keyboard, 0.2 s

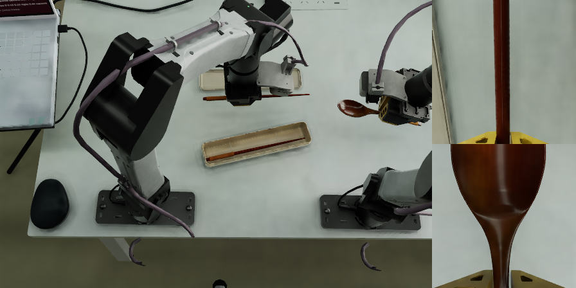R 342 751 363, -30 95 2, 12 2 99, 8. L 58 770 409, 3 100 2, 4 2 -100, 6. Camera 851, 1 93 36, 100 -1 0

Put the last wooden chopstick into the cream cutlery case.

R> x8 L> d4 r3 s20 q6 l2 x6
